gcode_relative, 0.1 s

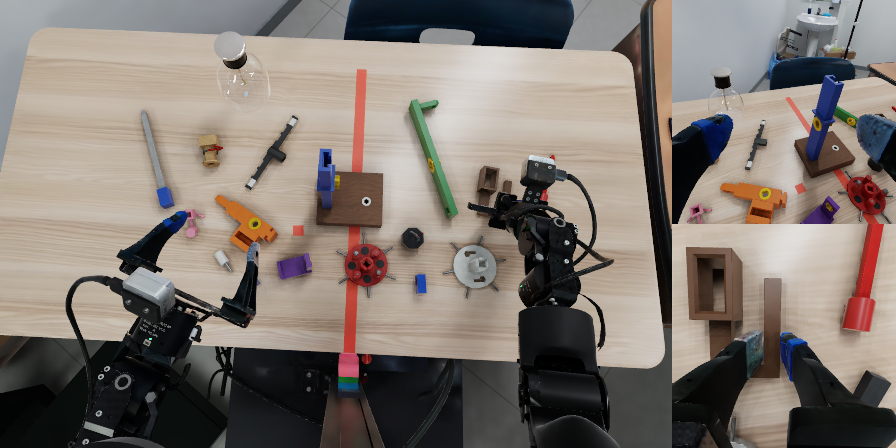R 363 -278 12, 49 -7 -87, -15 -99 0, 11. L 238 166 254, 93 -35 -6, -35 -93 5, 92. Camera 143 19 762, 22 1 -98, 6 -100 0

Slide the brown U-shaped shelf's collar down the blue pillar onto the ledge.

T1 G91 G1 X0.3 Y-0.3 Z1.6 A-0.3 B-0.3 C0.1 S0.0
